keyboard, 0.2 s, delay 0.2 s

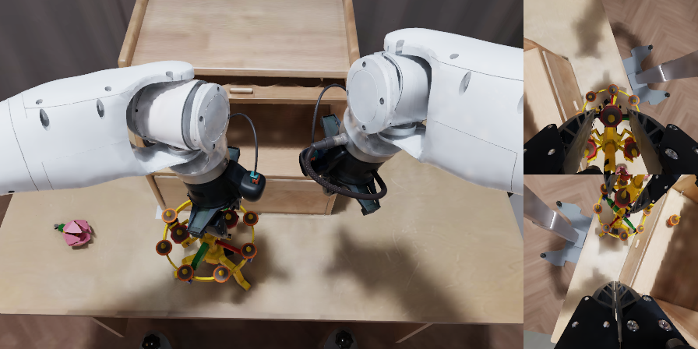R 103 559 311, -17 98 6, -34 -11 93, 0. L -55 600 282, 16 98 -7, -33 -1 -94, 49. Camera 861, 0 85 52, 100 0 0

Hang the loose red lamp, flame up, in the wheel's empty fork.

L> f2 x43
